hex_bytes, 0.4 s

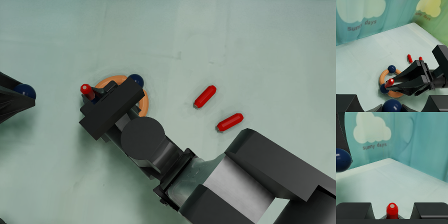R -137 599 201, -70 13 70, 71 0 70, 14. L -218 506 170, 79 46 42, 58 -32 -74, 31. Camera 649, 0 96 28, 100 0 0

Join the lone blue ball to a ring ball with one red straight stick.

803800805800800800FFF84682E8EB81181F80FFFF
